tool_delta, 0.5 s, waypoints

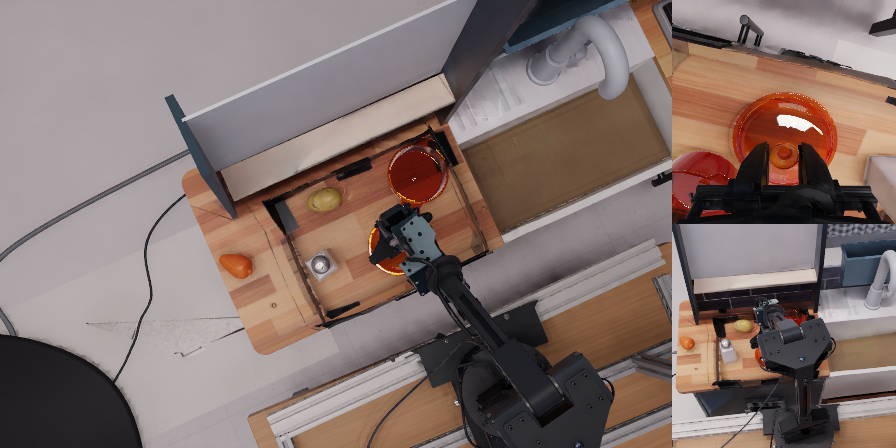R 87 975 43, 0 100 -1, -78 0 -63, 21. Camera 1029, 0 100 7, 100 0 0

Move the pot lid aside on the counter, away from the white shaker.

R521479524500500514490
